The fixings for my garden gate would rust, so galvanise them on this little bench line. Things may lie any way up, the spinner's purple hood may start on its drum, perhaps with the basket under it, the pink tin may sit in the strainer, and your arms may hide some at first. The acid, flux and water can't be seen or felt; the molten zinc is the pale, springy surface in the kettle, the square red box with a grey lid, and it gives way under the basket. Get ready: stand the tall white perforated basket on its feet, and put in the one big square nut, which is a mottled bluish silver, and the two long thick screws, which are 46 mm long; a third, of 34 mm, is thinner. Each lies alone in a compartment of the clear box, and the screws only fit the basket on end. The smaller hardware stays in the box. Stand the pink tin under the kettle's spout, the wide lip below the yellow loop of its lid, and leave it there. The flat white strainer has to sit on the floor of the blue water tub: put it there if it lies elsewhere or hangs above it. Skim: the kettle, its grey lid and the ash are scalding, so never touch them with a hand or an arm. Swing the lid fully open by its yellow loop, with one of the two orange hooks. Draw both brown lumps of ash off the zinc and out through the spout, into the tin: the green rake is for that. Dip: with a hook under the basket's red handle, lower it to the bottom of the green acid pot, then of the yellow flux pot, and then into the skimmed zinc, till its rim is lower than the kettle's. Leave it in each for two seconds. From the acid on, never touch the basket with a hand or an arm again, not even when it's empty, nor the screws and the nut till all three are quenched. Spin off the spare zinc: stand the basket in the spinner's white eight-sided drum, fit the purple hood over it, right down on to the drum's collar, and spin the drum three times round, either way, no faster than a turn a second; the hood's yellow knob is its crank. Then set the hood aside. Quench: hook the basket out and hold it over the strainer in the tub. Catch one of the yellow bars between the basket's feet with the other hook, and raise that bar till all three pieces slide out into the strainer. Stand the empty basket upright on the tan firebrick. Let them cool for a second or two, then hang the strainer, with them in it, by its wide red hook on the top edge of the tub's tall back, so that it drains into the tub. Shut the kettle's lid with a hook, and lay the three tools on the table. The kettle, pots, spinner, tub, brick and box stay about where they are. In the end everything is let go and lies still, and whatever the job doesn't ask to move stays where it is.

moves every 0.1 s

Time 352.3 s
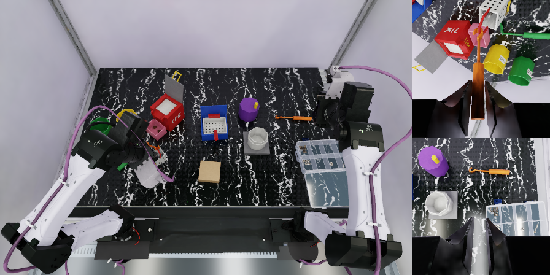C560 R586668373499558581600500501011 L448679352518589542425540447016

L466462517505483496490
L462466516506481495490
L461470515508481494490
L461470516510481493490
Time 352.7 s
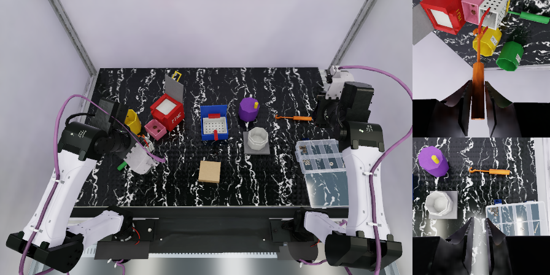C560 R586668373499558581600500501011 L436672356512587548439544434016

L462470518512481493490
L464468520513482494490
L465467523515481493490
L465466526517480493490
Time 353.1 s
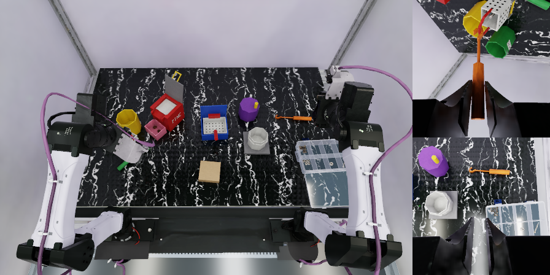C560 R586668373499558581600500501011 L425669359506584554456550426016

L464468528518480493490
L464469529518479494490
L464473529518478494490
L463477529518477494490
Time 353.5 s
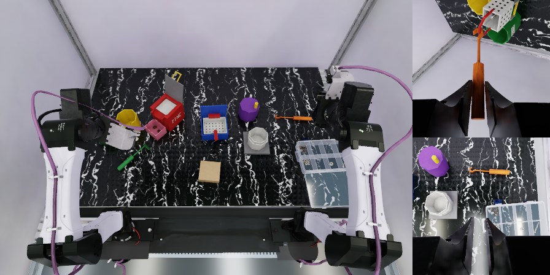C560 R586668373499558581600500501011 L414666365498579561473559424016

L461480528518476495490
L458484527518475496490
L459490526516477497490
L460493525516478499490
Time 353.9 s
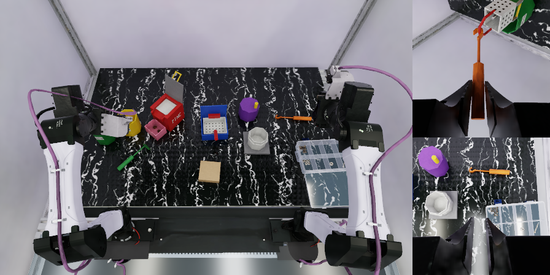C560 R586668373499558581600500501011 L405666370489574567490566426016

L469490520514483500490
L475492516513486501490
L478491513512488501490
L479494511511488501490
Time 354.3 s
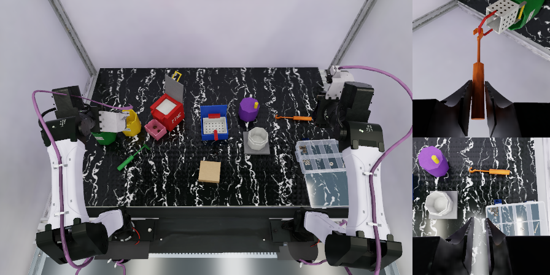C560 R586668373499558581600500501011 L401669373484571569497569428016

L481494508509489501490
L484491506509491501490
L486490504508492501490
L487492503507492501490
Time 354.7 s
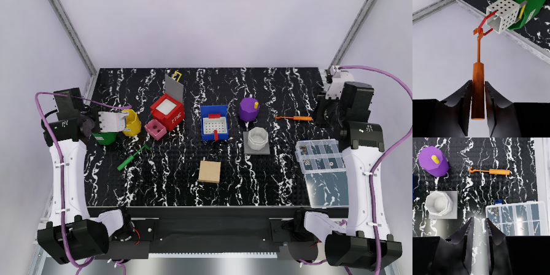C560 R586668373499558581600500501011 L398673374482570569500570428016

L488492502506493502490
L489492501506493501490
L491492500507494501490
L492490501506495501490
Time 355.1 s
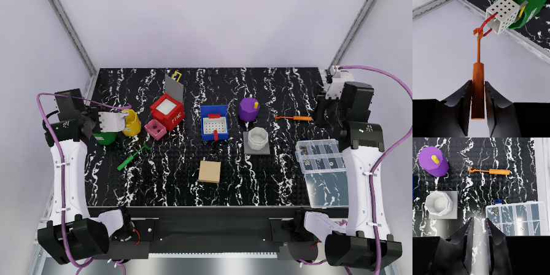C560 R586668373499558581600500501011 L398674374480570569501570429016

L493489502506496501490
L493487502506496501490
L493487502506496501490
L493487502506496501490
L493487502506496501490
L493487502506496501490
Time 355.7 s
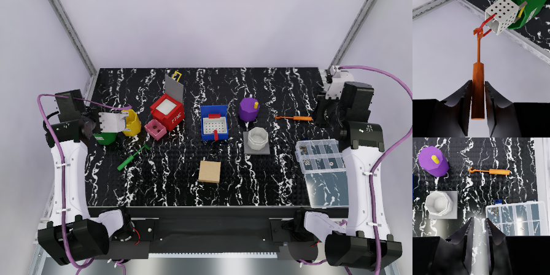C560 R586668373499558581600500501011 L398674374480570569501570429016

L493487502505496501490
L494488502505496501490
L495490501504497501490
L497490502504498501490
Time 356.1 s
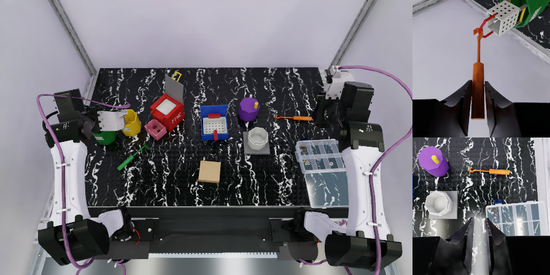C560 R586668373499558581600500501011 L397673375478568570503572431016

L498492501
L499494501
L500496501
L500497500
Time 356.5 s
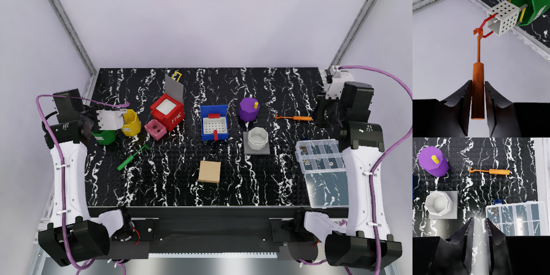C560 R586668373499558581600500501011 L396671375477566571504574433016

L500498500
L501498500
L501498500
L501498500
L500498500
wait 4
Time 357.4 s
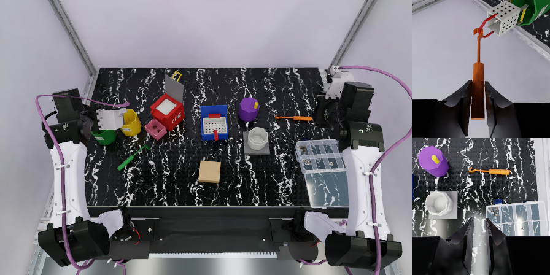C560 R586668373499558581600500501011 L396671375477566572504574433016

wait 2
L500502501499501500490
L500504501498501500490
L499506502497500500490
L499509503496500500490
L499512504495500499490
L499515505494500499490
L499516505494501499490
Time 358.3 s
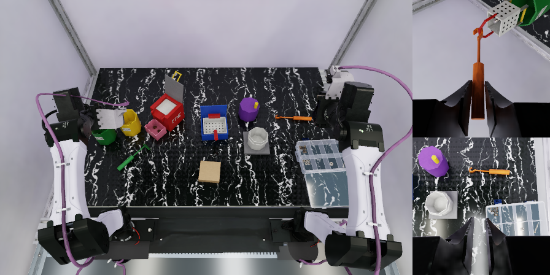C560 R586668373499558581600500501011 L396671376477566571504574432016

L499515504495501499490
L500512503495501499490
L499512503496500499490
L500511502496500500490
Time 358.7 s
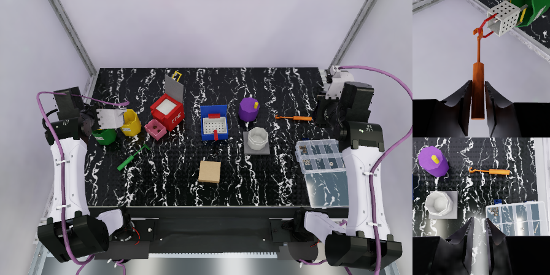C560 R586668373499558581600500501011 L396673376477568570504572431016

L500508501497500500490
L500508501497500500490
L501508501497501500490
L501508501497501500490
L501508501497501500490
L501508501497501499490
L501508501497501499490
L501507501
L500506500
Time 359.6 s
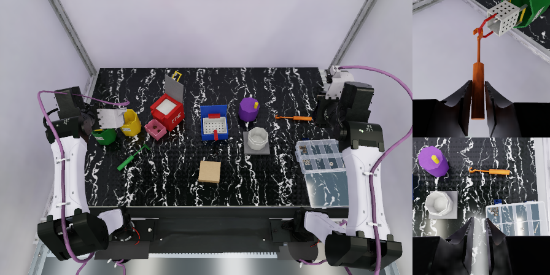C560 R586668373499558581600500501011 L395674377478569569504571430016

L500504499
L500502499
L500502499
hold
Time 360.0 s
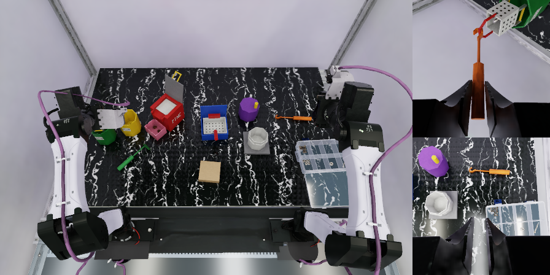C560 R586668373499558581600500501011 L395674377478570568504571429016

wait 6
L501502500501500500490
L501504501
L501508501502500500490
L500511502503500501490
L500516502503500501490
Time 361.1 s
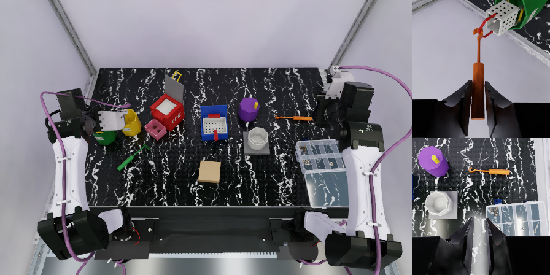C560 R586668373499558581600500501011 L395678376478571567504569428016

L500516503505500501490
L500515503505500501490
L500516502505500501490
L500515502504500501490
